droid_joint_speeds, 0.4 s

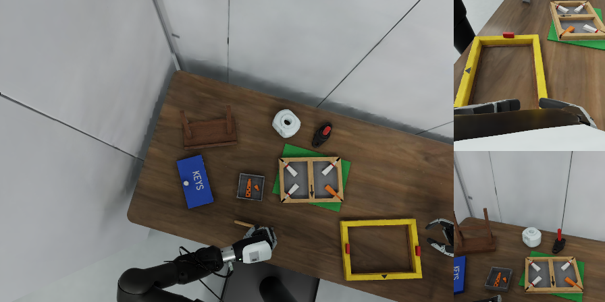R joints -11 -69 19 -17 3 13 23, 378 -302 111, -18 73 -66, 97 24 1, 24, tips -54 130 170, -51 173 166, -38 120 98, -57 127 97, -78 130 93. L joints -6 74 -69 -31 101 26 19, 251 208 67, 56 -7 -83, -1 -100 9, 28, tips 62 127 171, 57 177 164, 42 123 105, 60 125 99, 80 126 100. Camera 303 350 1218, 14 4 -99, 27 -96 0

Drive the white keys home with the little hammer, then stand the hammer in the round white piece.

[0.00, 0.00, 0.00, 0.00, 0.00, 0.00, 0.00, 0.71, 0.000, 0.000, 0.000, 0.000, 0.000, 0.000, 0.000, 0.000, 0.000, 0.000, 0.000, 0.000, 0.000, 0.000, 0.000, 0.71, -0.75, 0.78, 0.13, 0.37, 0.01, 0.10, 0.64, 0.000, 0.000, 0.000, 0.000, 0.000, 0.000, 0.000, 0.000, 0.000, 0.000, 0.000, 0.000, 0.000, 0.000, 0.000]
